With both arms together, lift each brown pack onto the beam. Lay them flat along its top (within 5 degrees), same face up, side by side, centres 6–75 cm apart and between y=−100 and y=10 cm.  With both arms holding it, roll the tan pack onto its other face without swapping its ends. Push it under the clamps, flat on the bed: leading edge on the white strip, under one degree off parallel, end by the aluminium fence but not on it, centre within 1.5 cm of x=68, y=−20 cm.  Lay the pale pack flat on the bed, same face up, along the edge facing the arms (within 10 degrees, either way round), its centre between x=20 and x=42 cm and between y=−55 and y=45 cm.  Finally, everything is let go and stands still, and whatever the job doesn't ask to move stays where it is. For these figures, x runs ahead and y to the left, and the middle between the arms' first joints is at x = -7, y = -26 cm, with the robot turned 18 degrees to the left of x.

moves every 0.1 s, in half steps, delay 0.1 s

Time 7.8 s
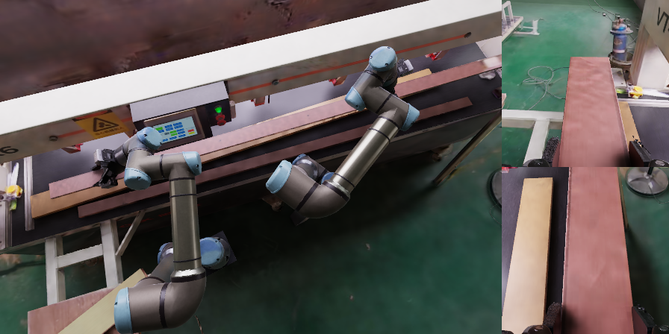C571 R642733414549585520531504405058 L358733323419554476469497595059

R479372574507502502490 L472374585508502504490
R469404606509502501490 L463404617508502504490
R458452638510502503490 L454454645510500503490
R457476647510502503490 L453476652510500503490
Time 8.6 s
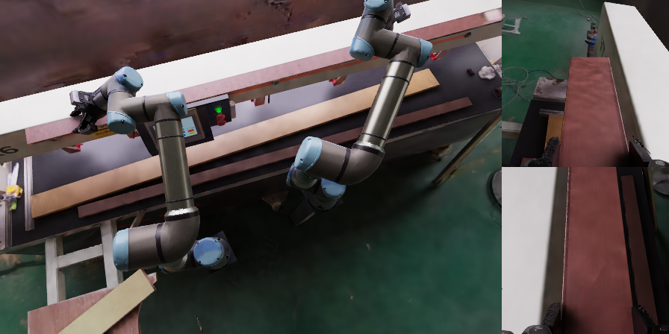C571 R628714459547584527529515405058 L344714371417553482471485594059

R455504654510500503490 L450506658508502504490
R456500651510502503490 L450504658510500503490
R462506626509502501490 L458508631508500504490
R470508601506502500490 L465510605507500502490
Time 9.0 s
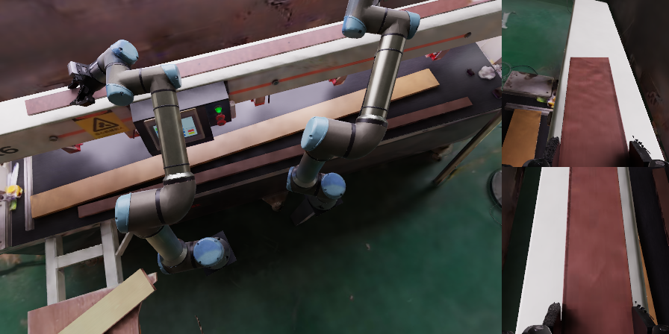C571 R620715485546583532528520406058 L335715399416553486471479594059

R482516560 L478518562
R490518540503500501490 L487522539
R497526514 L492530514
R499532509 L495534508
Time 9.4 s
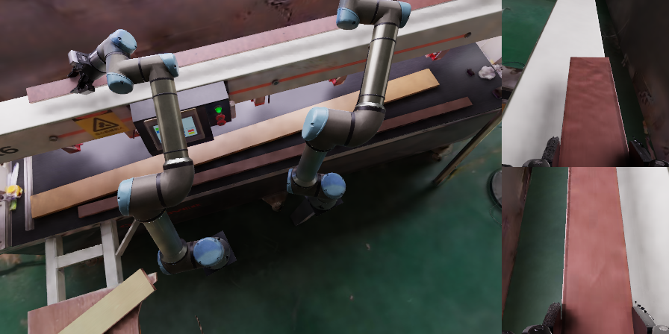C571 R618718494545583533528522407058 L333718408416553487472478593059

R499532503 L496534501
R500526500 L497528497
R500512500 L499516496
L499506496
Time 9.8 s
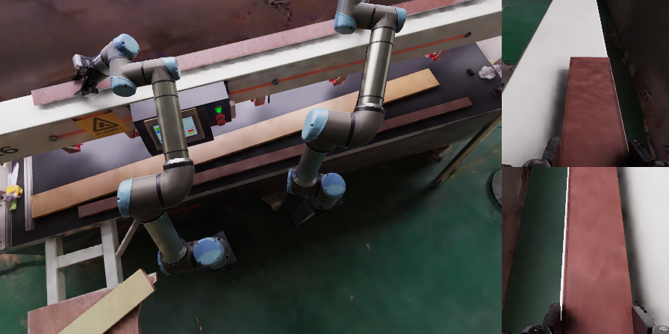C571 R618724494545583533528522407058 L332724408416553487472478593059

R500494500 L497498497
R500496500
R500496500
R502496499
R502496499
R502496499
R502496499
R502496499
R502496499
R502496499
R502496499
R502496499502500499530 L499498498501500502529
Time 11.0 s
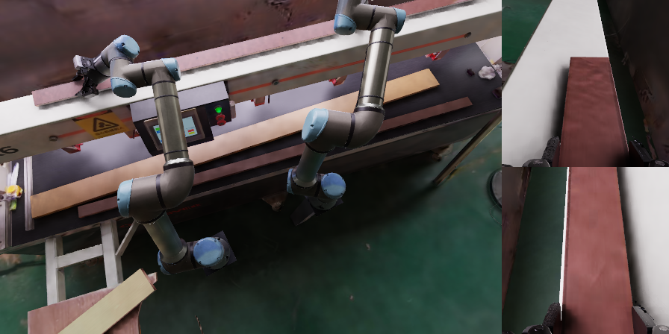C571 R618724494545583533528522407058 L332724408416553487472478593058

R502496499502500499530 L499498498501500502529
R502496499502500499530 L499498498501500502529
R500500500500500500524 L500500500500500500522
R500480500500500500512 L500480500500500500510
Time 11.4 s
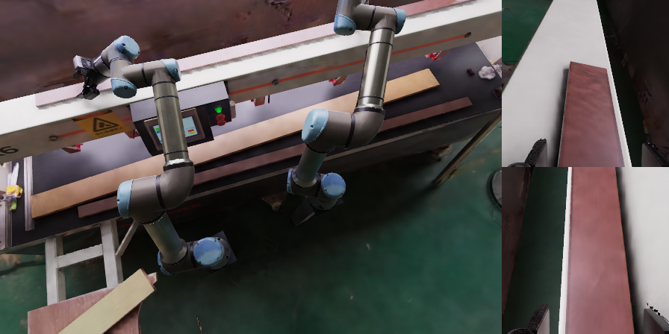C571 R618723494545582534528523407087 L332724408416552487472478593088

R500462500 L500460500
R505444490 L505442490
R509444479496500500500 L511442477497500499500
R524462444493500498500 L528462434495500498500
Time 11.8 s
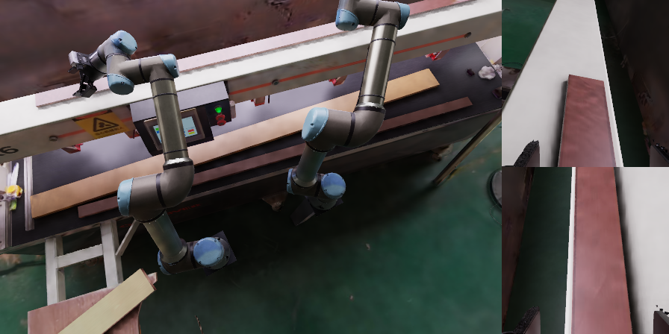C571 R618715492546582534528522407088 L333716406416552487472478594087

R535484416490500497500 L543482398493500498500
R548508388490500497500 L554504366490500497500
R548504384490500497500 L556504364490500497500
R549508379489500498500 L558506359490500497500
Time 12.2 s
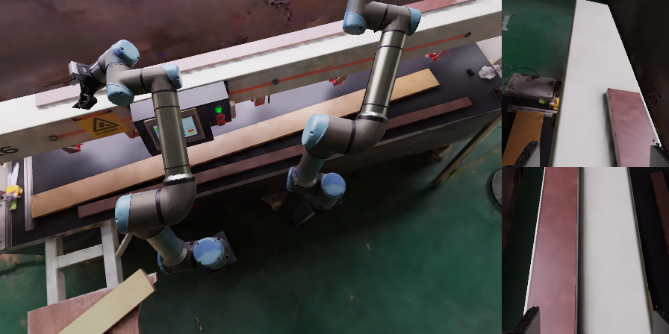C571 R626714475547583529528517406088 L341714385416553484472484595087

R549506379489500498500 L560506358490500497500
R550508378489500498500 L559506356490500497500
R550508378490500497500 L559506356488500496500
R549508379488500496500 L557506357488500496500
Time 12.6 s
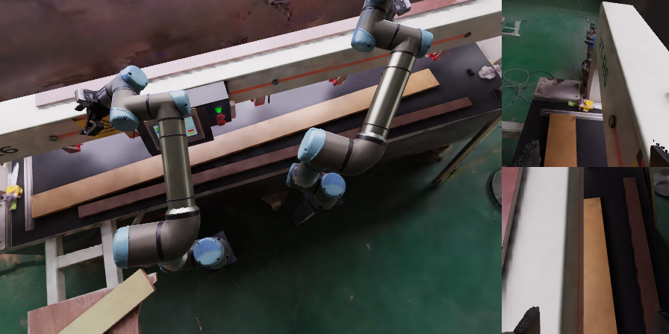C571 R635714454548584523528510405088 L351715358417553480471491595087

R549508379489498498500 L558508359488500496500
R547508386489498498500 L556508366490500497500
R545508391490500497500 L554508371490500497500
R533508417492500496500 L542506401493500498500
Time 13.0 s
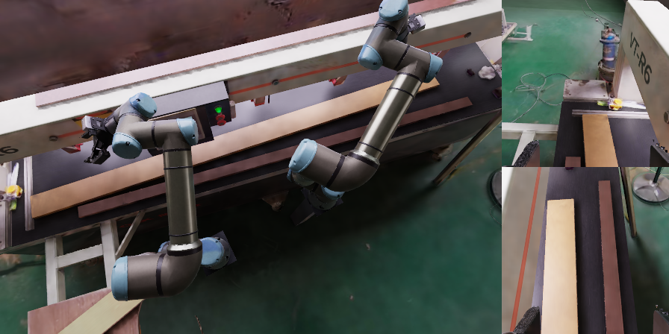C571 R643716433550585518529503404088 L361716333418553477471498596087

R525504437493500498500 L529504425
R512504470 L515502467
R505502485 L507500485
hold
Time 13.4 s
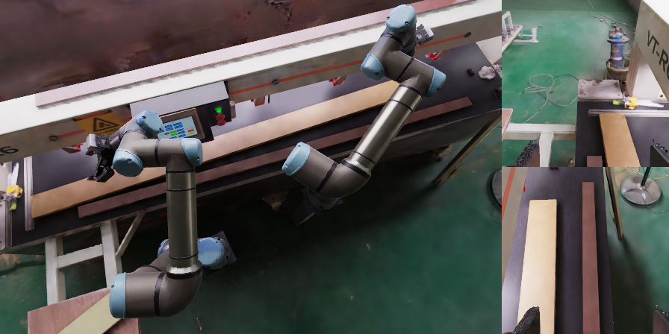C571 R647716425551585515529500404088 L365716324419553476471500596087

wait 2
R500522500 L509522501
R504544499 L517542500
R507584497 L533584498499500498500
R511608496 L544608498500500496500
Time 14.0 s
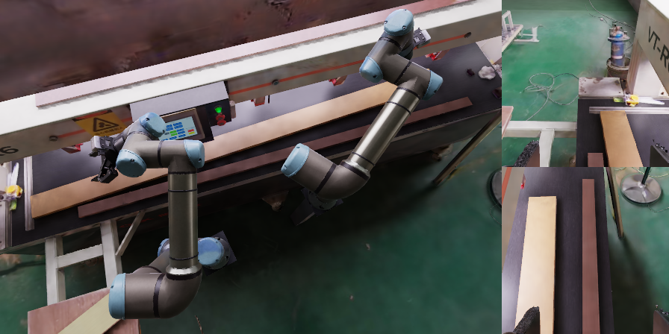C571 R647723424551585515529500404088 L368723324419553476471500596087

R511630494 L552630497
R512634493 L554634497
R512638493 L554636497501500497500
R513638495 L554638497
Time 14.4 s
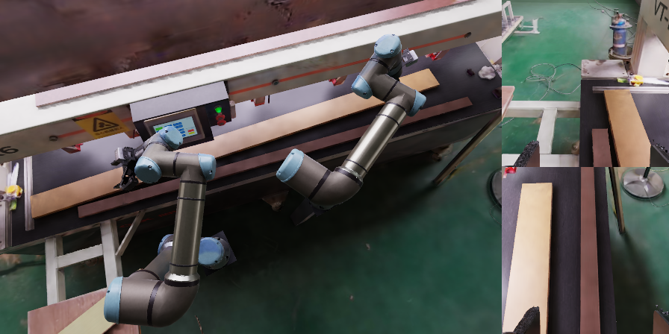C571 R649747423551585515529500404088 L377747323420555476471500596087

R513636495 L548638497502500495500
R513636495 L543640495
R511634494 L533642496
R509634495 L526644496501500497500
